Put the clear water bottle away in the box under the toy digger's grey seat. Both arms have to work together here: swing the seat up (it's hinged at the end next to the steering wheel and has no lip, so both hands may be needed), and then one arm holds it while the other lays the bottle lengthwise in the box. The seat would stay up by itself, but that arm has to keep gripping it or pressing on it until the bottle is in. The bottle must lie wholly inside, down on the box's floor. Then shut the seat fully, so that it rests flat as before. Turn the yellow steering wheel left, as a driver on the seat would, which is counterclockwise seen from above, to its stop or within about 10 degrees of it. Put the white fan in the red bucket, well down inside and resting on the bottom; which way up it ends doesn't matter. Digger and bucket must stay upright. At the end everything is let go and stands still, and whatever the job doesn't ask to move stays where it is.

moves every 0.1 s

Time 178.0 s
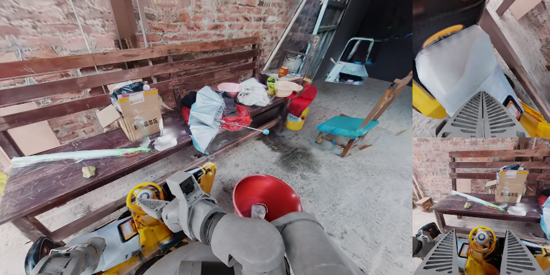C536 R463604326434541563570501572103e583606242 L393696322477586546508455589000e387568224 E500536

L500504501
L500504501
L500504501
L500504501
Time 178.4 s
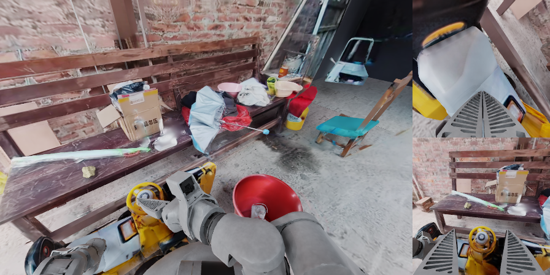C536 R463604326434541563570501572103e583606242 L393698322477586546508455589000e388569225 E500536

L500504501
L500504502
L500504502
L500503502
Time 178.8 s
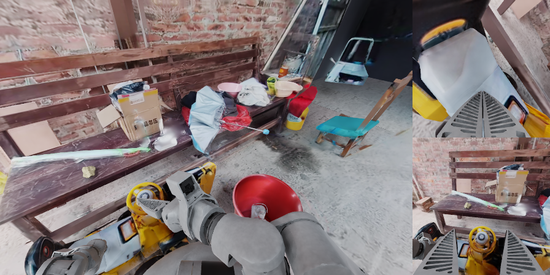C536 R463604326434541563570501572103e583606242 L393700322477586546508455589000e388570225 E500536

L500503501
L500503501
hold
hold
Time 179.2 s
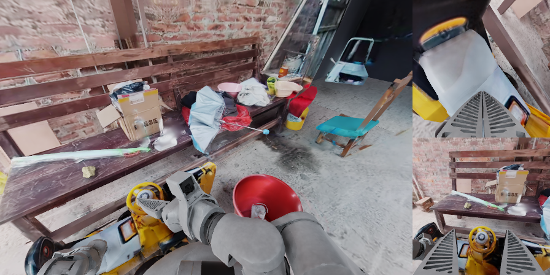C536 R463604326434541563570501572103e583606242 L392701322477586546508455589000e389571225 E500536

hold
hold
L500501501
L500503500
L500503500
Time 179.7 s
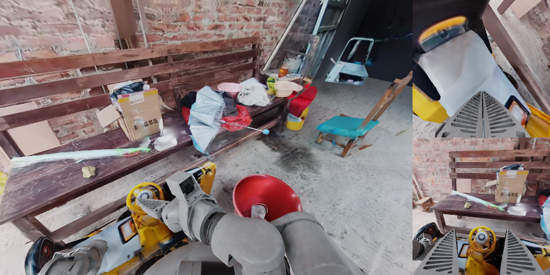C536 R463604326434541563570501572103e583606242 L393701322477586546509454589000e389571225 E500536

L500503500
L500504500
L500503500
L500503500
